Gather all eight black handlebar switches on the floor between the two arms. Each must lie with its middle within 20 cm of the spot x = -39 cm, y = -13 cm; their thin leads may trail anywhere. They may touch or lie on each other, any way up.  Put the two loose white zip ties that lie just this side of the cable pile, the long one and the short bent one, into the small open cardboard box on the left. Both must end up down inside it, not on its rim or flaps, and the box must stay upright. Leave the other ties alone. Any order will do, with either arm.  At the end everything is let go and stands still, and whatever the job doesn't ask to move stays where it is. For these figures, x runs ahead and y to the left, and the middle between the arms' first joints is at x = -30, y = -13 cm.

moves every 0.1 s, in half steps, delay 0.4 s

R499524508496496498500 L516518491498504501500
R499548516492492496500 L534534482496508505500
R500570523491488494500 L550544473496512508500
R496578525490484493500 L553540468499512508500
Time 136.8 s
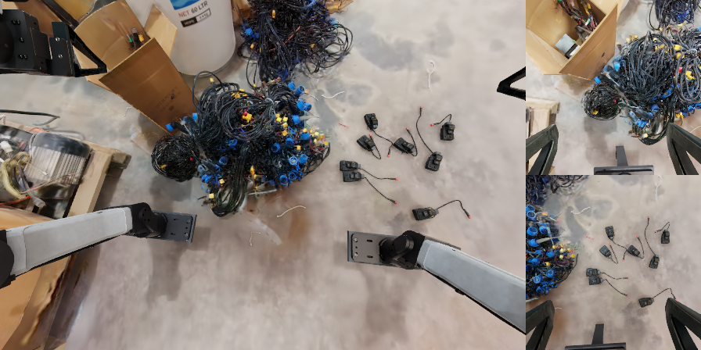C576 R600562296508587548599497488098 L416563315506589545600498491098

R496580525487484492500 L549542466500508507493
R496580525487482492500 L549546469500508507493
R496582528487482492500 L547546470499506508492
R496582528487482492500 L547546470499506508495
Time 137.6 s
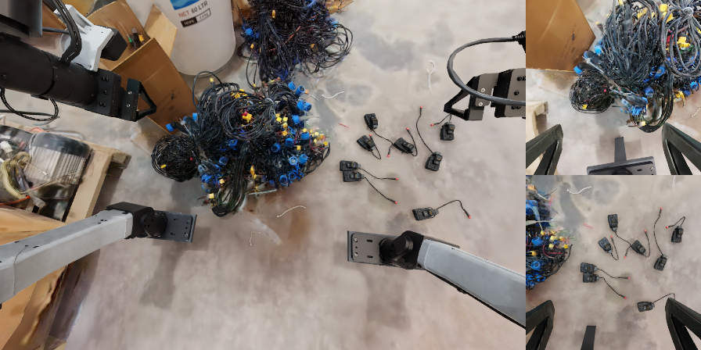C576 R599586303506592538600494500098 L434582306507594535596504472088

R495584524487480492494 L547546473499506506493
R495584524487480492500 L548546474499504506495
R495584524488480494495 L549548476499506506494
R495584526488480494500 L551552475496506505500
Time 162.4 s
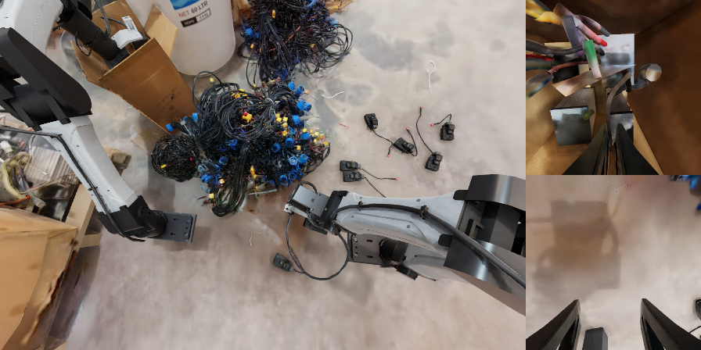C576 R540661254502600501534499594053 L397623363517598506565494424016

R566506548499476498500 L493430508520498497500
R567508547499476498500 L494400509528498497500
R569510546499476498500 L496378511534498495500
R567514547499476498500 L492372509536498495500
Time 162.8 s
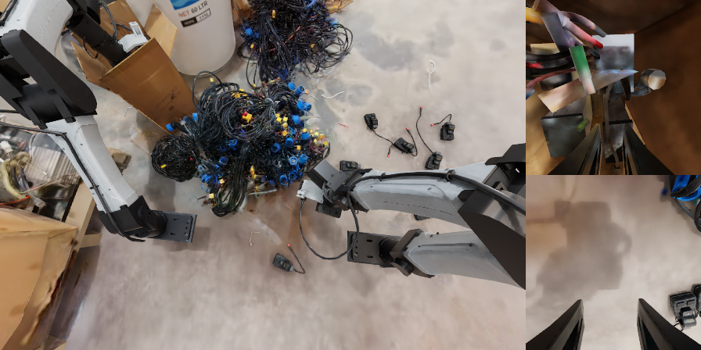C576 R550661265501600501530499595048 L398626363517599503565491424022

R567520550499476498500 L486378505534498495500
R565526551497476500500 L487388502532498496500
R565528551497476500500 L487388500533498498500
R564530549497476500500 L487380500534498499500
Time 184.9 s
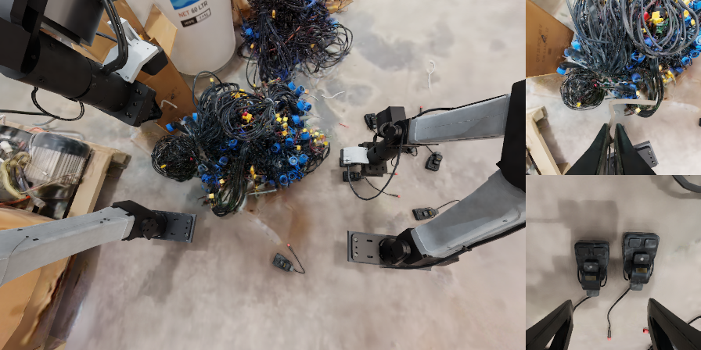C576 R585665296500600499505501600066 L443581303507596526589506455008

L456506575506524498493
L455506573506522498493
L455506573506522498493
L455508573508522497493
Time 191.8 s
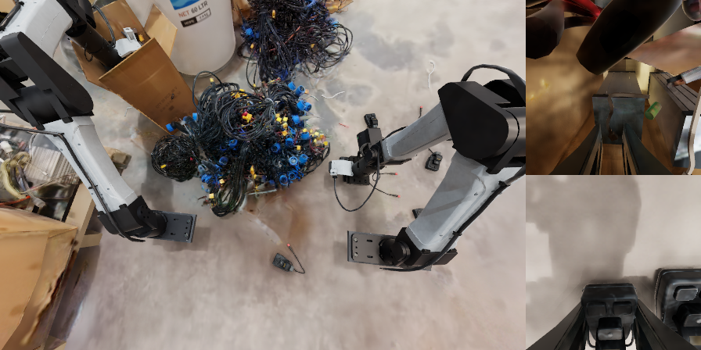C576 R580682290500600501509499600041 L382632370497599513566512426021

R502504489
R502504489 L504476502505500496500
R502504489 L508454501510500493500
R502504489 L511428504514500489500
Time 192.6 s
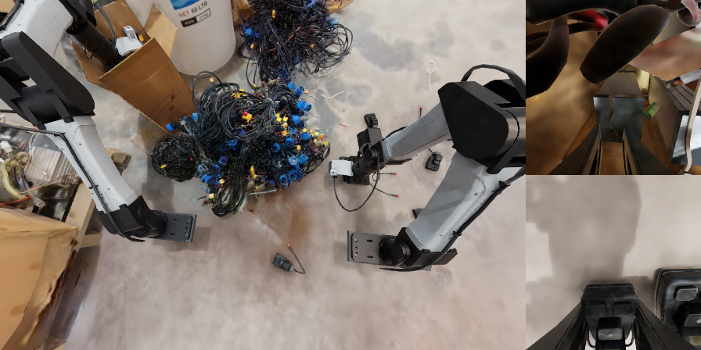C576 R580682290500600501509499600041 L383631370497599513566512425022

R502504489 L514360505531500484500
R502504489 L513368498529500486500
R502504489 L514370495529500486500
R502504489 L516368488529500486500
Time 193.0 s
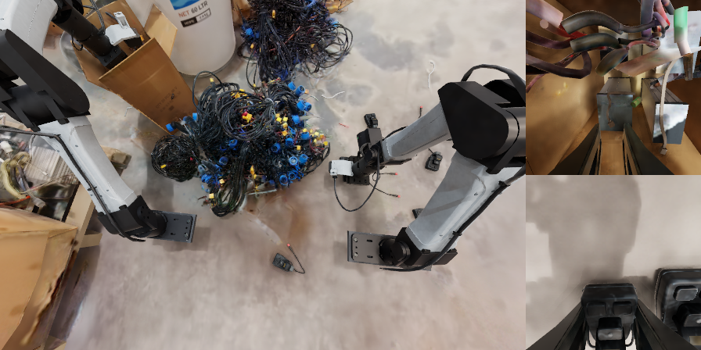C576 R580682290500600501509499600041 L387618371503598521566513426022

R502504489 L518366484530500487500
R502504489 L519368478530500487500
R502504489 L521370474529500488500
R502504489 L521380464524498489506
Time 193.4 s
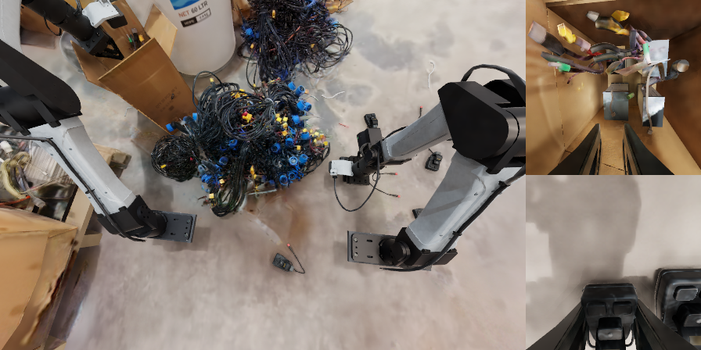C576 R580682290500600501509499600041 L389605370509595528566515427022

R502504489 L517392462523498490506
R502504489 L513416468518498491500
R502504489 L511432464514496492512
R502504489 L511446464510496493512
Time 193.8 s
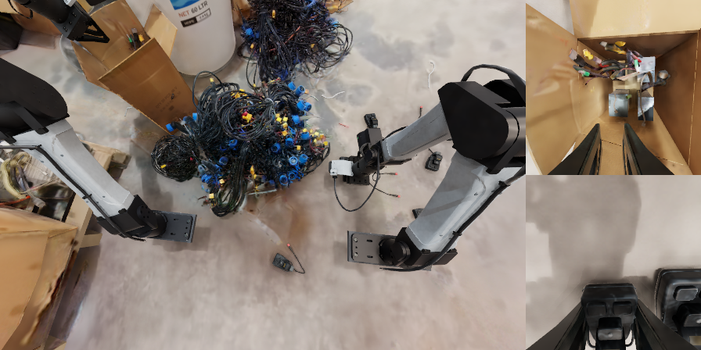C576 R580682290500600501509499600041 L391591368513592538566521428023

R502504489 L509450466510496493506
R502504489 L509448468510496493500
R502504489 L507454472508496494500
R502504489 L505460474508496494512
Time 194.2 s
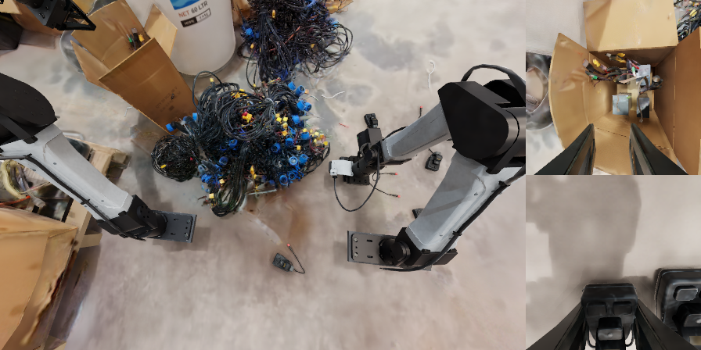C576 R580682290500600501509499600041 L393580365513588545566526430035

R502504489 L505460476509496496512
R502504489 L505458474509496496506
R502504489 L505456474509496496500
R502504489 L504458475509496496500
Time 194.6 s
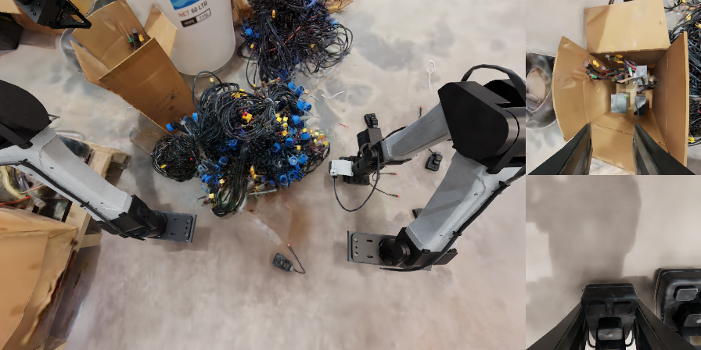C576 R580682290500600501509499600041 L393576362514587547566527430044

R502504489 L505464476508496494500
R502504489 L503470478508498494500
R502504489 L503474480505498494500
R502504489 L502476483505498494500
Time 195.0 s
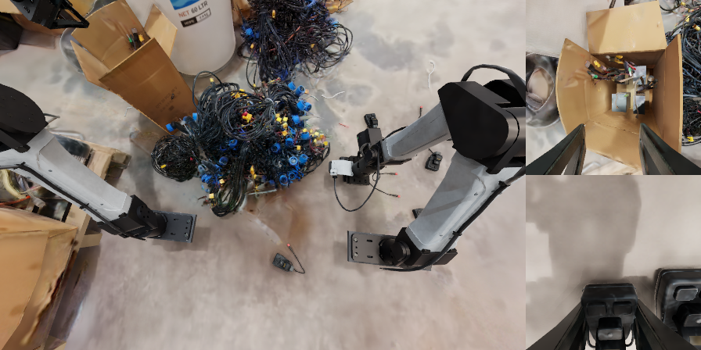C576 R580682290500600501509499600041 L394573361513587548566528431049

R502504489 L504476485506498495500
R502504489 L503474488506498495500
R502504489 L503478488506498495500
R502504489 L502484493
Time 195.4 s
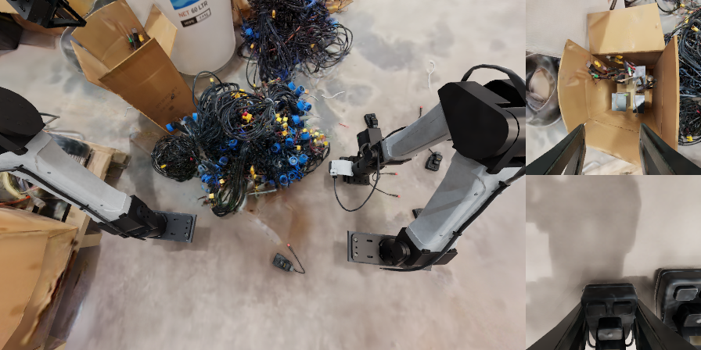C576 R580682290500600501509499600041 L394572360513586549567529431049

R502504489 L502494496
R502504489
R502504489 L500506503
R502504489 L498504501
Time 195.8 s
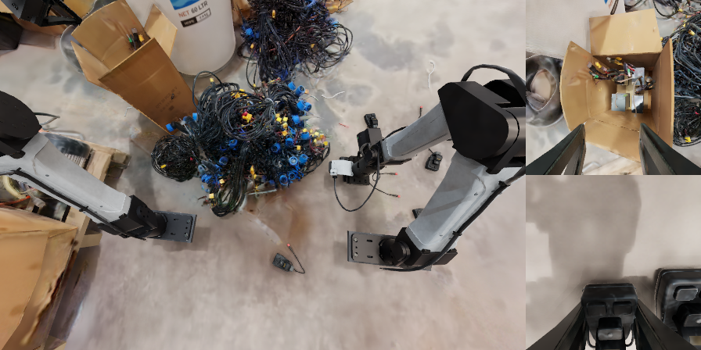C576 R580682290500600501509499600041 L394569358515585551568529433049

R502504489
R502504489
R502504489
R502504489
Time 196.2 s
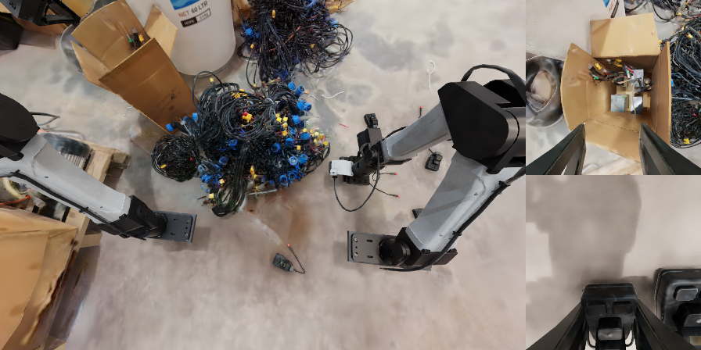C576 R580682290500600501509499600041 L394569358515584551568529433049

R500478487
R499452486
R484414482500502500490
R467386490506504501490
R444380492513506500490
R434388479511510502490
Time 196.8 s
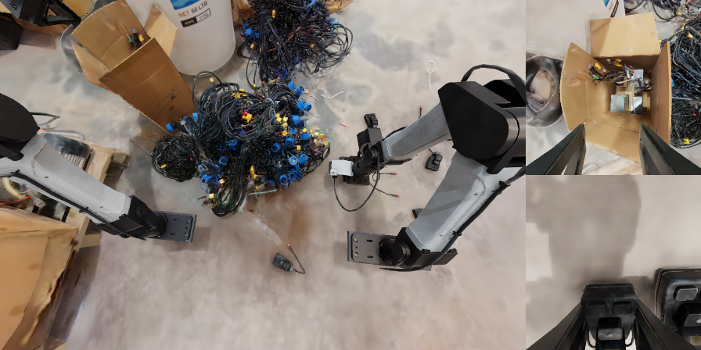C576 R580681289500600499509501600041 L394569358515584551568529433049

R434410469508512501490
R440424470507516502490
R441446467507518502490
R440458463507518502490
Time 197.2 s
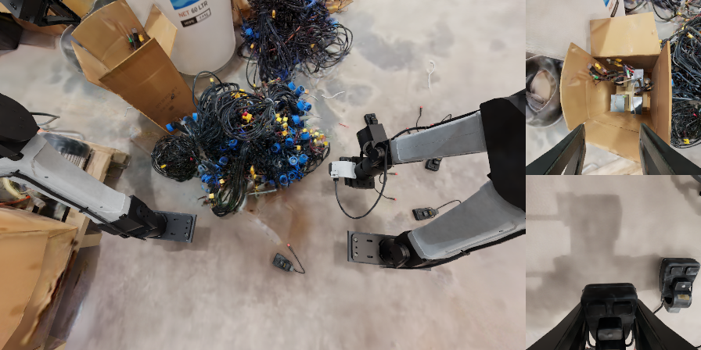C576 R574665283501600497508503600041 L394569358515584551568529433049

R436472458504518502490
R437480455504518502490
R437486455504520502490
R437486452502520503490
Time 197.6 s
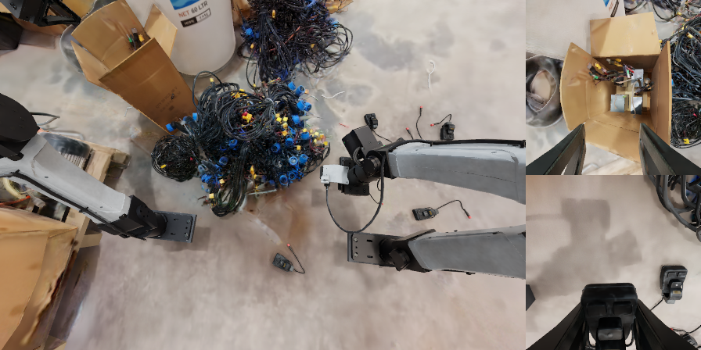C576 R564654277502600499510501599041 L394569358515584551568529433049

R437486455502522503490
R437486455502522503490
R432486456504522505490
R429486458504520505490
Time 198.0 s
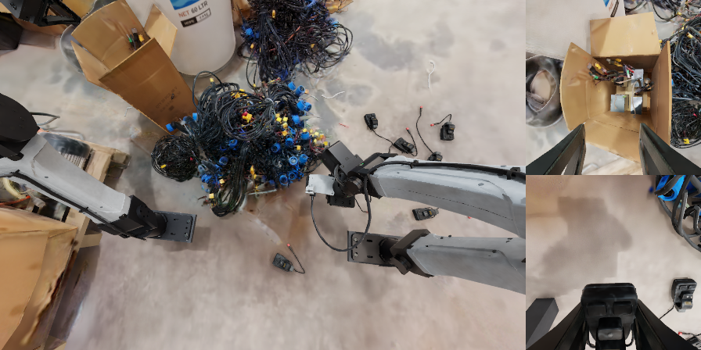C576 R552653268502600500513500599041 L394569358515584551568529433049

R424486462504520505490
R421488464501520504490
R420488463501520504490
R420488460501520504490
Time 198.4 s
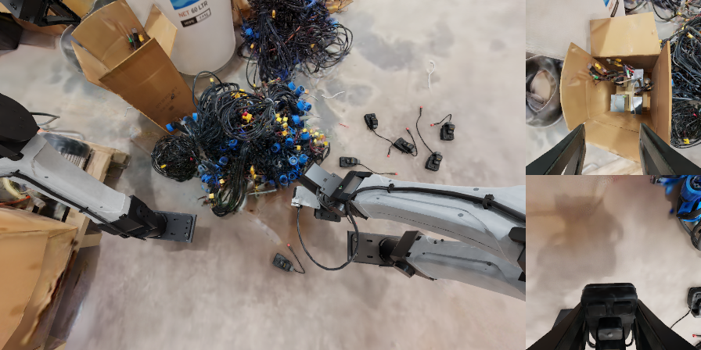C576 R543653259503600500517499599041 L394569358515584551568529433049

R419486458501520504490
R419486458501520504490
R418486457501518504490
R419486455501518504490
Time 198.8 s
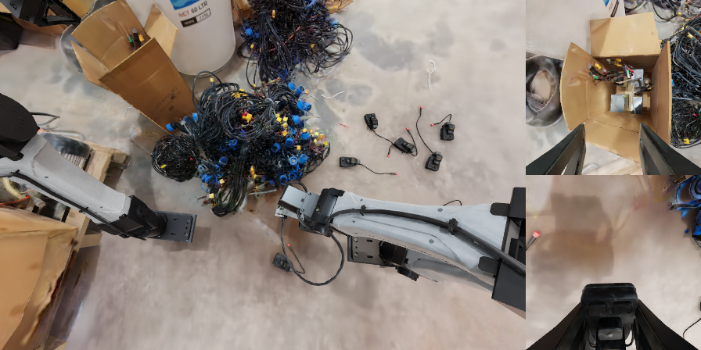C576 R532653251503600501522498598041 L394569358515584551568529433049

R419486455499516506490
R419486455499516506490
R418488454499516506490
R419490451499516506490
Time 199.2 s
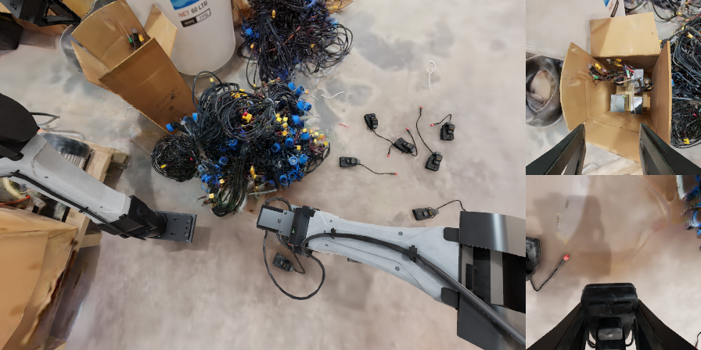C576 R520653243504600502527498596041 L394569358515584551568529433049

R421498451499514506490
R423506453499514506490
R428520457498512504490
R435530459498512504490
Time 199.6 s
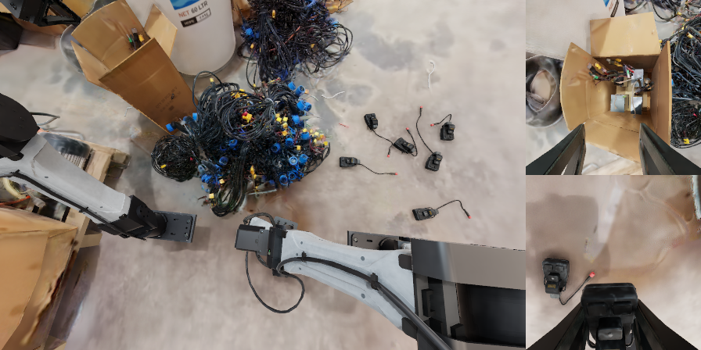C576 R508654234503600502532497595041 L394569358515584551568529433049

R439540461498512504490
R440544463498510504490
R440548470498508507490
R449546475498506507490
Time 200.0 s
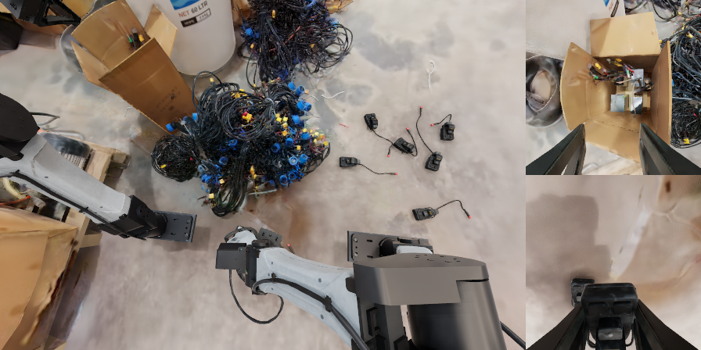C576 R499658228504600502536496593041 L394569358515584551568529433049

R462532483498506507490
R469526488496504505490
R470522490498502507490
R471520492498500507490
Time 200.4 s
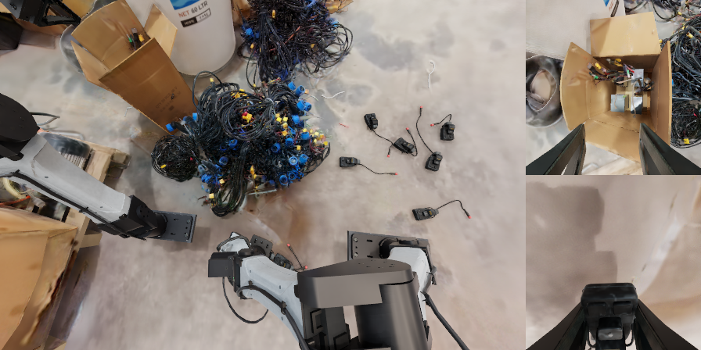C576 R493668223505600503539495592041 L394569358515584551568529433049

R477516492
R475508494496500505490
R474504495498500507490
R472504493498500507490
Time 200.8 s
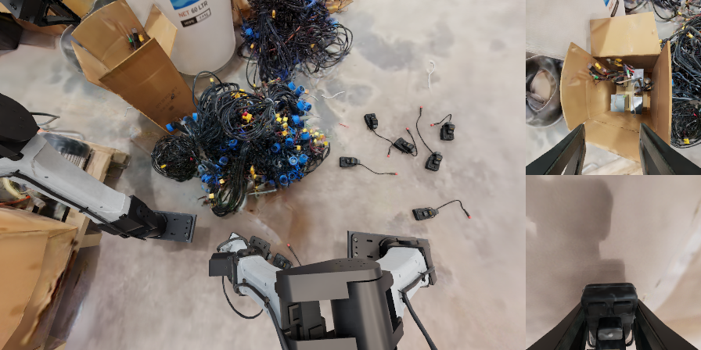C576 R491675222505600503541495591041 L394569358515584551568529433049

R475506494498500507490
R475508494498500507490
R476506495498500507490
R478500494496500505490
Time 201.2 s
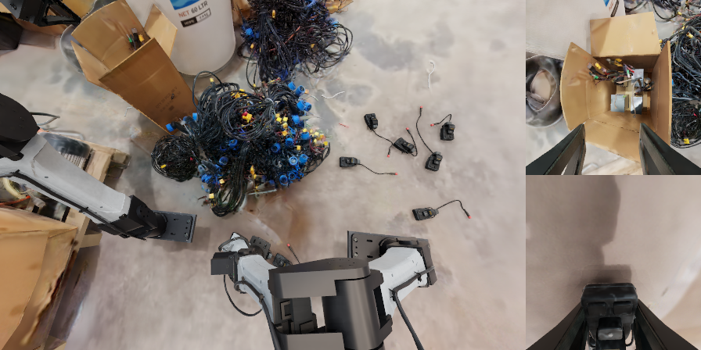C576 R491679221505600503541495591041 L394569358515584551568529433049

R478496494
R478494494
R478494494
R478494494496500505518
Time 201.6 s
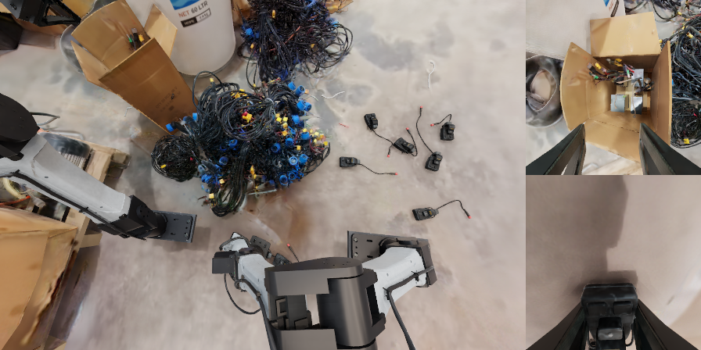C576 R491681221505600503541495591041 L394569358515584551568529433049

R476494495496500505518
R482494496498500504516
R490496497
hold
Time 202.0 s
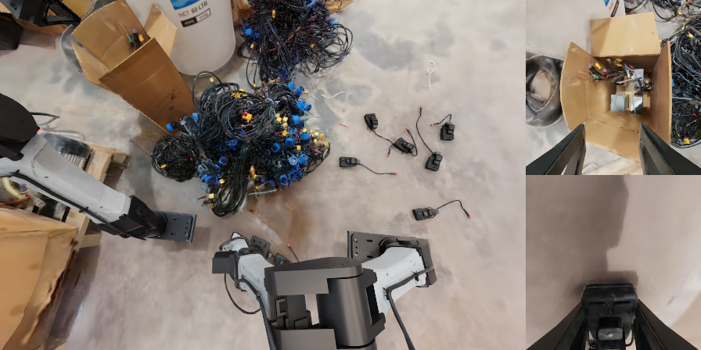C576 R491681221505600503541495591041 L394569358515584551568529433049

hold
hold
hold
hold
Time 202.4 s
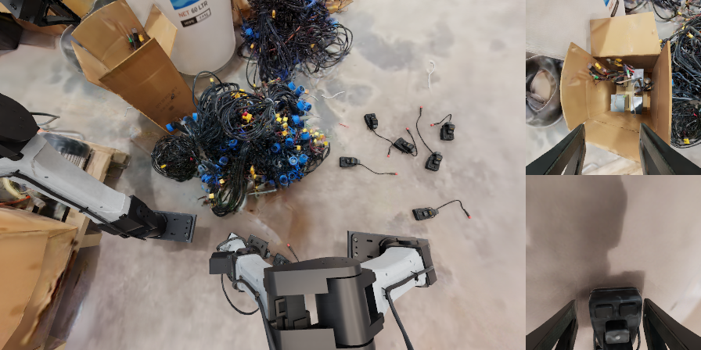C576 R488681221503600502541497591058 L394569358515584551568529433049

hold
R500472500
R501446502
R508412511
R506380521499498508500
R519388536500496510500
R539418549500494507500
R563456561501492502500
R575476564502490499500
R571482565500488500500
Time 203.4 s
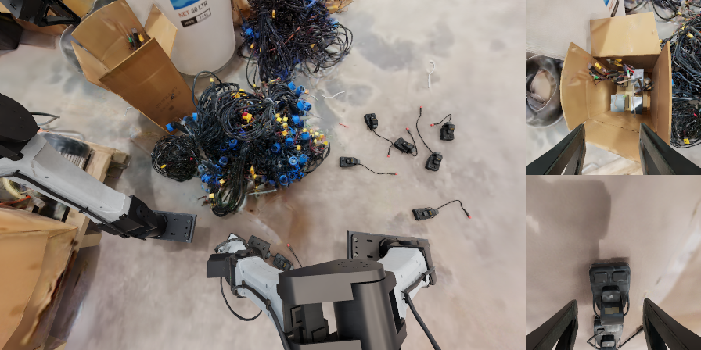C576 R490670221504600502541497591058 L394569358515584551568529433049

R562480563501488504500
R561480562501486504500
R564482559501486504500
R564484559501484504500
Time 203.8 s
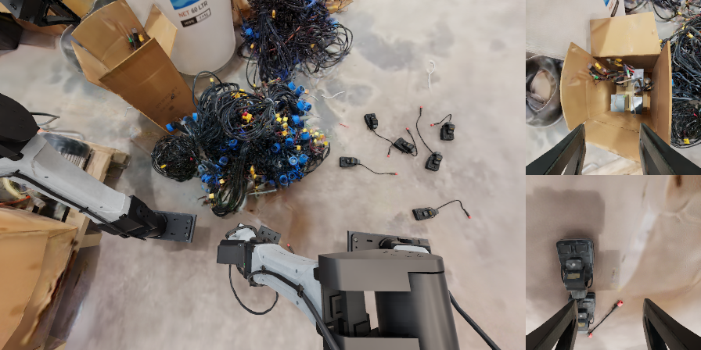C576 R501664231505600501540497592058 L394569358515584551568529433049

R564486559502484503500
R564486559502484503500
R564486559502484503500
R567486560502484503500
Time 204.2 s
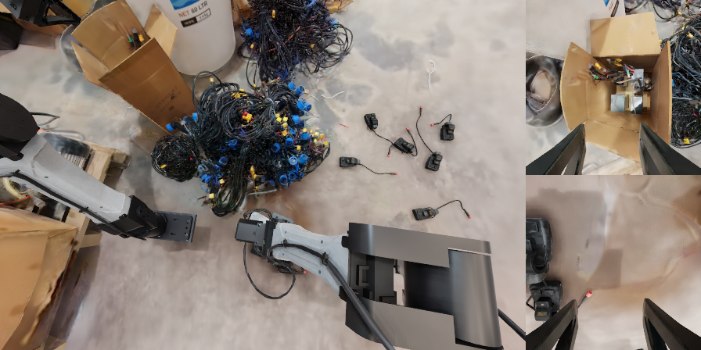C576 R510663240504600501538498592058 L394569358515584551568529433049

R566488558502484503500
R567488557502484503500
R567490557502482503500
R567490557502482503505
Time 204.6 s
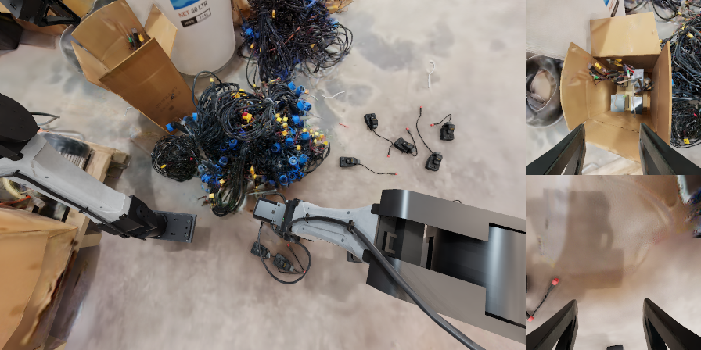C576 R521663251504600500535499594058 L394569358515584551568529433049

R568490554502482503505
R568490554501482502500
R567490553501480502500
R567492553504480502500
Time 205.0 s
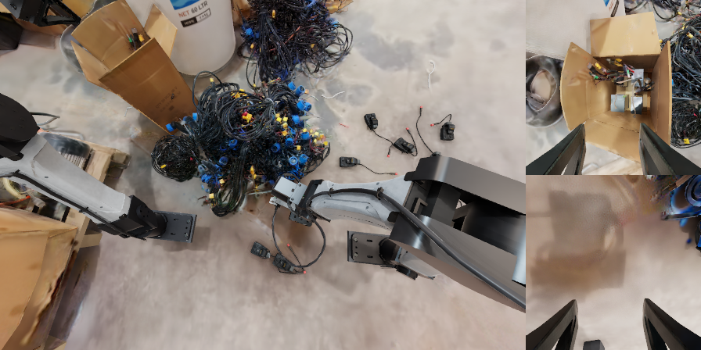C576 R530663259503600500533499594059 L394569358515584551568529433049

R570492550504480502500
R570492550503480500500
R568490551503480500500
R567492553503480500500
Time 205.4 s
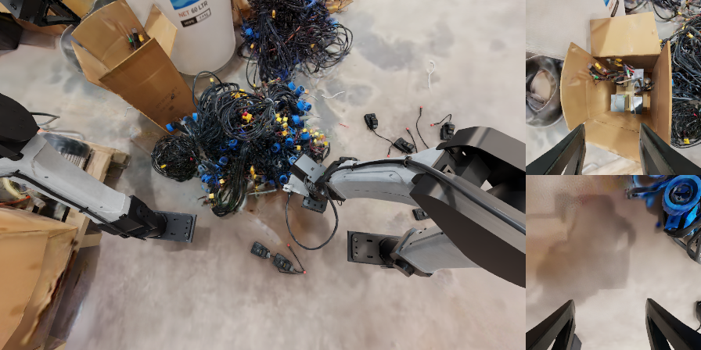C576 R540662269503600499531500595062 L394569358515584551568529433049

R563492555504480502500
R563494561504480502500
R565500557502480499500
R564508552499480498500
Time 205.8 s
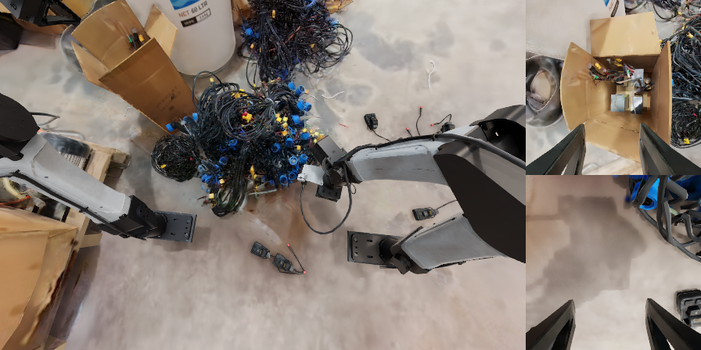C576 R551662277502600499527501596062 L394569358515584551568529433049

R564514549499480498500
R565516547499482498500
R562516543499482498500
R544512529499484498500
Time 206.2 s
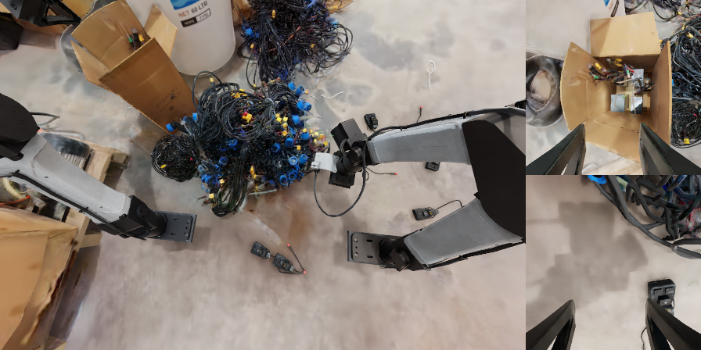C576 R561662288500600501524499597062 L394569358515584551568529433049

R538510524499486498500
R534508522499488498500
R536508521499490498500
R532508516499492498500
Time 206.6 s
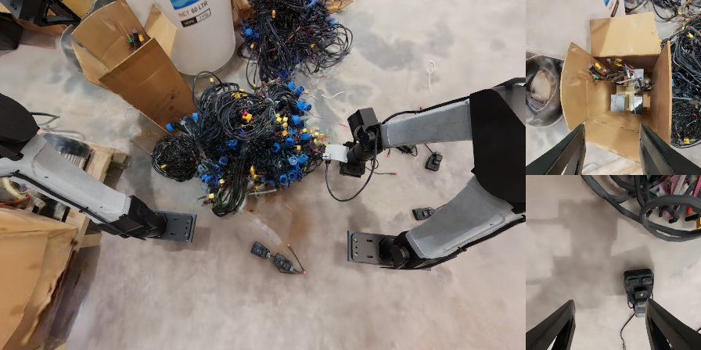C576 R571665298500600501519499598062 L394569358515584551568529433049

R524506505497492500500
R521504502496494498500
R520502503497494500500
R521504504
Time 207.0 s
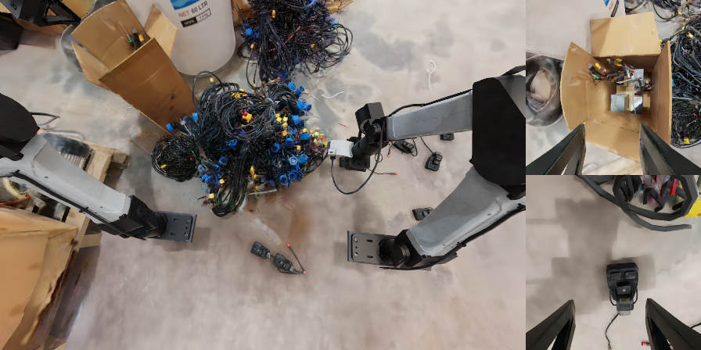C576 R576667302500600502515499599062 L394569358515584551568529433049

R521504504
R521504504
R517504502
R513502498
